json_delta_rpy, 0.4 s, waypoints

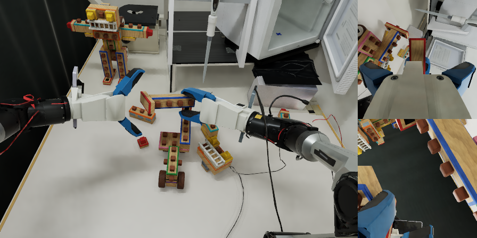R 357 -70 217, 62 75 -24, -43 6 -90, 48. L 337 40 234, 47 -84 -28, 43 -6 90, 29. Camera -136 -16 705, 66 -5 -75, -3 -100 5

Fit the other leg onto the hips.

{"right": {"position": {"x": 0.1, "y": -1.2, "z": 0.5}, "rotation": {"roll": -0.5, "pitch": 0.5, "yaw": -0.1}, "grip": 0.04}, "left": {"position": {"x": -0.5, "y": 0.0, "z": -0.3}, "rotation": {"roll": 0.0, "pitch": -0.1, "yaw": 0.0}, "grip": 0.00}}
